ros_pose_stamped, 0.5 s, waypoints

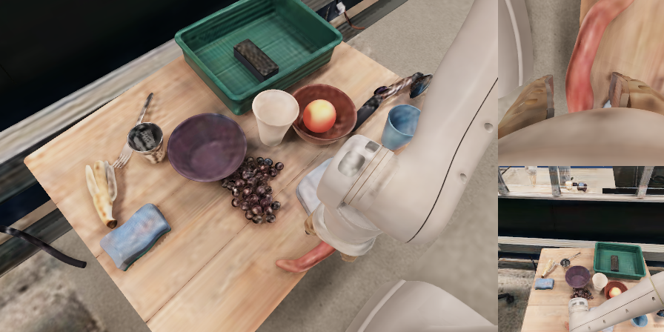R 316 -16 23, 1 0 -100, 100 1 1, 61. Camera 336 192 616, 30 -35 -89, -76 -65 0
pose: {position: {x: 0.3158, y: -0.0158, z: 0.0232}, orientation: {x: 0.705, y: 0.709, z: 0.005, w: 0.003}}
gripper: {position: 0.0607}

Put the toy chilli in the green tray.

pose: {position: {x: 0.3142, y: -0.0159, z: 0.0152}, orientation: {x: 0.705, y: 0.709, z: 0.003, w: 0.000}}
gripper: {position: 0.0002}
